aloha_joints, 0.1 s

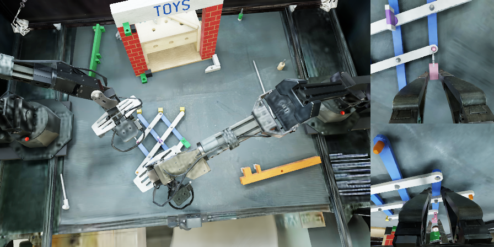R joints 20 52 -42 -17 75 -100, -145 106 21, 24 18 -95, -58 82 1, 13. L joints 3 -4 49 -26 37 77, -36 180 31, -26 -19 -95, -57 82 0, 13. Camera -290 14 818, 32 -2 -95, -8 -100 -1
[0.052, -0.067, 0.852, -0.450, 0.648, 1.346, 0.22, 0.353, 0.914, -0.731, -0.305, 1.301, -1.743, 0.22]

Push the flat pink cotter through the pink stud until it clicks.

[0.051, -0.058, 0.855, -0.457, 0.641, 1.356, 0.00, 0.353, 0.914, -0.731, -0.305, 1.301, -1.743, 0.10]
